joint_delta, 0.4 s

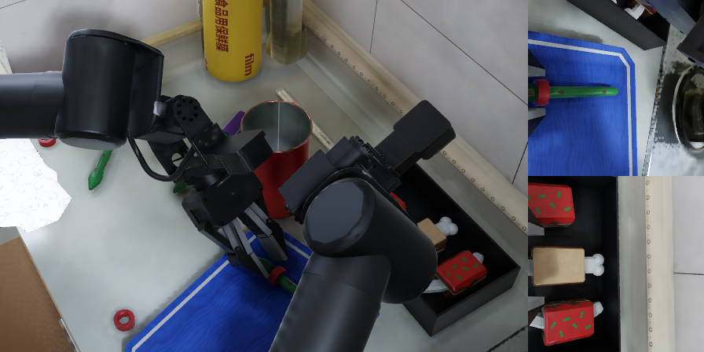R joints -32 -4 30 -89 -74 57 -72, 530 -23 67, 57 -1 -82, -2 -100 0, 53. L joints -11 36 -34 -122 3 51 -46, 376 44 45, 21 -67 -71, -96 -29 0, 28. Camera 90 -409 829, 35 55 -76, 85 -53 0

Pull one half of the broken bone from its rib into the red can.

R456488550592524440580501 L513525578437565559452502
